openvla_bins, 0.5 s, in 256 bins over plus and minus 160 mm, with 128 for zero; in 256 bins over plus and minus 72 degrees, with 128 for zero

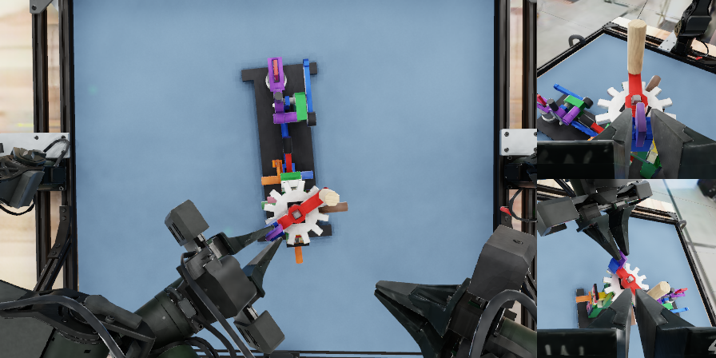R 116 108 326, -72 -30 63, 9 -94 -34, 3. L 1 74 429, 72 -50 48, 57 82 0, 14. Camera 697, -3 2 -100

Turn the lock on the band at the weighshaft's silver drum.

128 128 128 128 128 128 9 111 140 103 128 128 128 44
